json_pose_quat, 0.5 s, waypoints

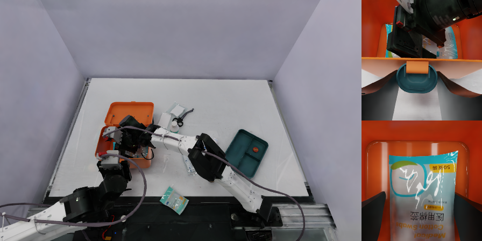R 283 257 23, -1 75 -66, 100 1 -1, 85. L 186 232 107, 94 0 -33, 1 -100 2, 49. Camera -96 9 839, 56 -2 -83, -2 -100 2
{"right": {"position": [0.283, 0.257, 0.023], "rotation": [0.296, -0.642, -0.645, -0.290], "gripper": 0.085}, "left": {"position": [0.186, 0.232, 0.107], "rotation": [0.006, 0.816, 0.009, 0.578], "gripper": 0.049}}

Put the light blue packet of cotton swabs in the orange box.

{"right": {"position": [0.282, 0.256, 0.058], "rotation": [0.300, -0.641, -0.642, -0.295], "gripper": 0.086}, "left": {"position": [0.185, 0.233, 0.105], "rotation": [-0.002, 0.818, -0.002, 0.576], "gripper": 0.005}}
